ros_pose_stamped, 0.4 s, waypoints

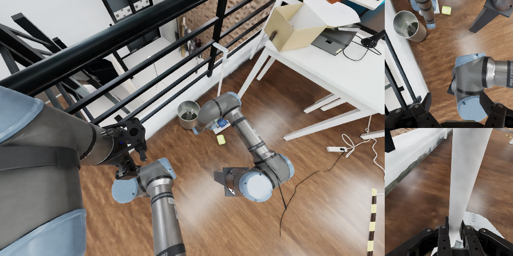R 704 -280 193, 56 -51 -66, -57 -81 14, 21. L 122 188 922, 0 0 -100, -92 -38 0, 87. Camera 78 -7 1322, 33 0 -94, -1 -100 0
right_pose: {position: {x: 0.7039, y: -0.2796, z: 0.1934}, orientation: {x: 0.876, y: -0.248, z: 0.370, w: 0.185}}
right_gripper: {position: 0.0209}
left_pose: {position: {x: 0.1223, y: 0.1885, z: 0.9218}, orientation: {x: -0.831, y: 0.556, z: -0.002, w: 0.001}}
left_gripper: {position: 0.0875}

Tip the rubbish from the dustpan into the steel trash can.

right_pose: {position: {x: 0.7069, y: -0.2779, z: 0.3082}, orientation: {x: 0.875, y: -0.249, z: 0.372, w: 0.183}}
right_gripper: {position: 0.0000}
left_pose: {position: {x: 0.1223, y: 0.1885, z: 0.9216}, orientation: {x: -0.831, y: 0.556, z: -0.002, w: 0.001}}
left_gripper: {position: 0.0874}
